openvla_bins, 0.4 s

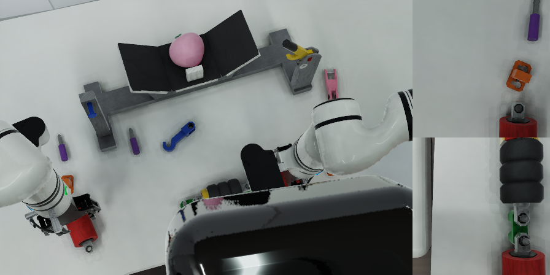R 143 68 936, -5 24 97, -29 -93 21, 54. L -224 141 879, -1 38 92, 89 -41 18, 54. Camera 922, 0 -37 -93

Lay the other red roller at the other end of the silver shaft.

128 128 128 128 128 128 255 127 130 137 129 127 128 255
